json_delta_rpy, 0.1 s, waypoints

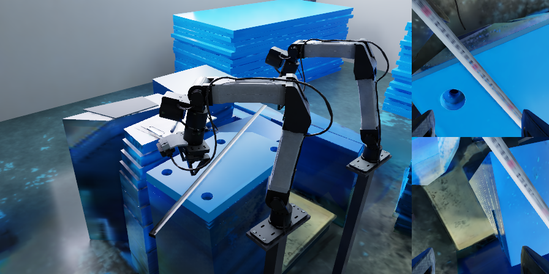R 380 -132 806, 23 12 -97, 94 -28 18, 67. L 225 446 822, 14 8 -99, 96 -26 12, 67. Camera -460 954 1401, 67 -56 -49, -64 -77 0

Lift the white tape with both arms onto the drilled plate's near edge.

{"right": {"position": {"x": 48.9, "y": 75.9, "z": -33.9}, "rotation": {"roll": -8.4, "pitch": 0.9, "yaw": 31.4}, "grip": 0.55}, "left": {"position": {"x": -18.6, "y": 53.8, "z": -48.6}, "rotation": {"roll": -4.7, "pitch": 7.2, "yaw": 31.4}, "grip": 0.55}}
